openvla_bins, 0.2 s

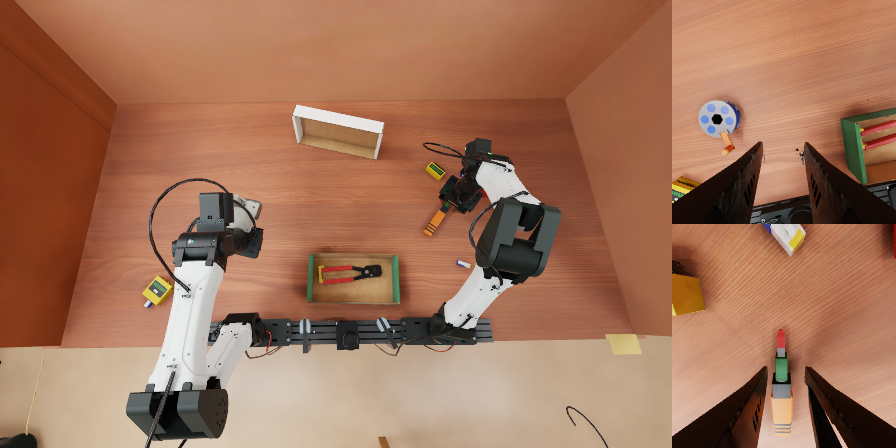R 351 -61 915, 0 30 95, 79 58 -18, 39. L -214 34 754, 8 -4 100, 97 23 -7, 42. Camera 878, 0 -30 -95

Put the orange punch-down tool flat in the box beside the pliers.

129 124 128 130 129 127 109 128 128 128 128 128 128 113
